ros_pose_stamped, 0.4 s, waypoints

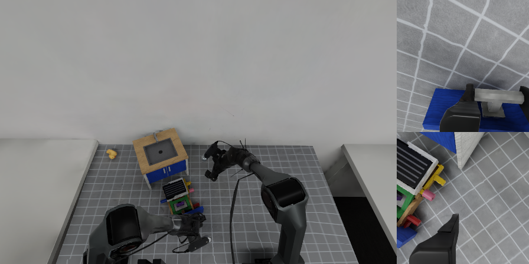R 395 -93 123, 24 35 -91, 82 -58 0, 99. L 169 19 33, 27 11 -96, -39 92 0, 56. Camera -78 -27 965, 63 1 -78, 1 -100 0
right_pose: {position: {x: 0.3950, y: -0.0933, z: 0.1229}, orientation: {x: -0.867, y: -0.449, z: -0.193, w: 0.101}}
right_gripper: {position: 0.0986}
left_pose: {position: {x: 0.1695, y: 0.0192, z: 0.0332}, orientation: {x: -0.199, y: 0.969, z: 0.028, w: 0.145}}
left_gripper: {position: 0.0560}

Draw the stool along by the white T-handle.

right_pose: {position: {x: 0.3946, y: -0.0937, z: 0.1232}, orientation: {x: -0.868, y: -0.447, z: -0.194, w: 0.097}}
right_gripper: {position: 0.0996}
left_pose: {position: {x: 0.1380, y: 0.0121, z: 0.0334}, orientation: {x: -0.212, y: 0.969, z: 0.027, w: 0.124}}
left_gripper: {position: 0.0511}
